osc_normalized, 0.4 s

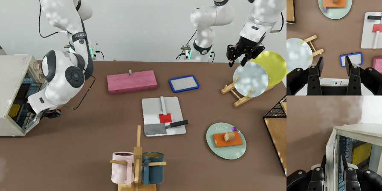R 622 -451 151, 0 -64 -77, 0 -77 64, 26. L 472 385 318, 0 0 -100, 8 -100 0, 50. Camera 1059 -28 894, -59 3 -81, 2 100 3

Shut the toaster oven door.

[0.004, -0.277, 0.166, 0.172, 0.000, -0.004, 0.41, 0.000, 0.000, 0.000, 0.000, 0.000, 0.000, -0.14]
